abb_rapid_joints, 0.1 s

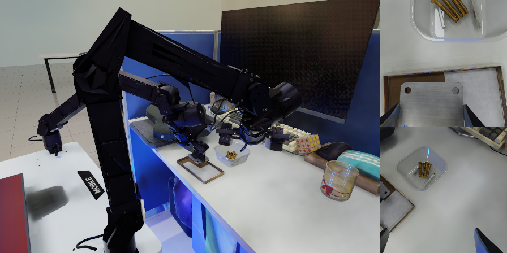R joints -21 86 63 -37 -40 -47, 372 -334 161, 58 44 -68, 59 -81 -3, 83. L joints -60 147 133 -55 -25 -45, 356 -150 50, 50 -6 -86, -15 -99 -2, 64. Camera -101 -636 444, 60 69 -40, 75 -66 0
T_ROB_R: MoveAbsJ [-21.3,85.6,63.2,-36.9,-40.0,-46.7], vmax, fine, tool0;
T_ROB_R: g_MoveTo 83.3;
T_ROB_L: MoveAbsJ [-60.1,147.2,132.9,-55.4,-25.1,-45.3], vmax, fine, tool0;
T_ROB_L: g_MoveTo 64.5;

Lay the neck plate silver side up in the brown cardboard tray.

T_ROB_R: g_MoveTo 84.1;
T_ROB_L: MoveAbsJ [-60.7,149.1,135.7,-56.6,-26.2,-46.3], vmax, fine, tool0;
T_ROB_L: g_MoveTo 23.1;
